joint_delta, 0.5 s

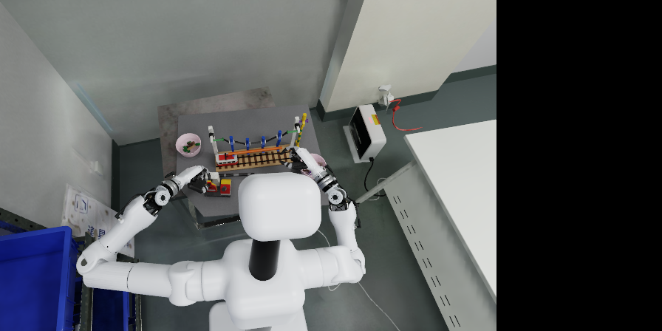R joints -10 -21 -8 -122 8 8 31, 436 -137 183, 16 99 -3, 91 -14 40, 24, tips -39 127 189, -45 170 207, -50 121 152, -70 125 143, -91 131 136. L joints -43 68 -37 -125 21 29 -23, 389 156 122, -11 -75 -65, 99 -16 1, 10, tips 22 105 200, 22 152 212, 33 118 159, 55 122 155, 77 127 151. Camera -101 28 1124, 48 -3 -88, -11 -99 -2

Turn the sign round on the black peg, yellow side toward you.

R500500500500500500500505t500501500i500499500 L517518507482511497515490t500500500i500500500
